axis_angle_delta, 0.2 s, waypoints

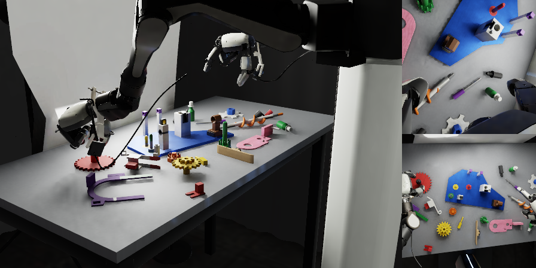R 446 -150 200, 22 31 -92, 85 39 34, 98, tips -6 -134 79, -5 -8 88, -23 -74 14, -41 -74 7, -58 -73 -5. L 522 332 70, 38 -52 -77, 81 59 0, 43, tips 12 -105 79, 12 -38 80, 18 -72 14, 35 -73 4, 53 -71 -3. Camera -527 1046 492, 64 -71 -31, -74 -67 0

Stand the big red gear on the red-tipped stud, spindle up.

right position: 0.0 0.2 0.1; rotation: -0.08 0.99 0.12 0.1
left position: 0.0 -0.2 -0.6; rotation: -0.19 0.57 -0.80 0.4; gripper: 4.0; thumb: 0.0 -0.1 0.0; index: 0.0 0.1 0.0
